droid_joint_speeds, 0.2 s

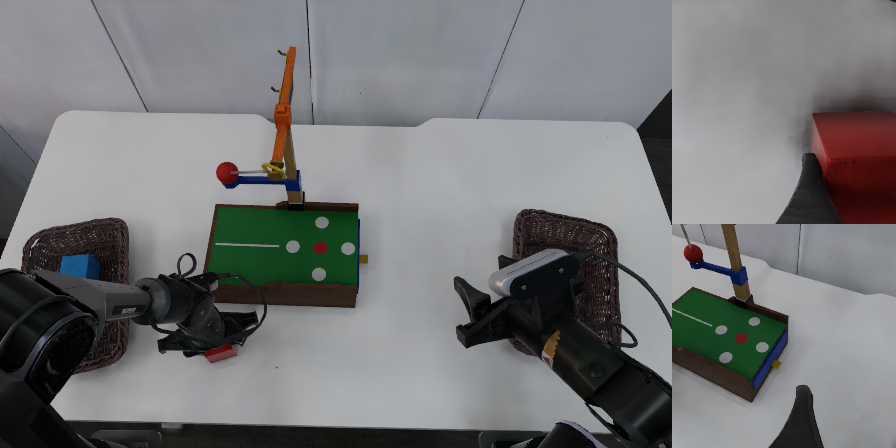R joints 41 35 -33 -29 38 30, 212 -212 319, 77 34 -53, 41 -91 1, 61. L joints -30 106 -34 0 22 -47, 203 190 31, 0 1 -100, 29 -96 -1, 49. Camera -20 -15 884, 48 -1 -88, -1 -100 1

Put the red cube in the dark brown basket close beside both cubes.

[0.00, 0.00, 0.00, 0.00, 0.00, 0.00, 0.37, 0.00, -0.20, -0.04, 0.01, 0.24, -0.01, 0.93]
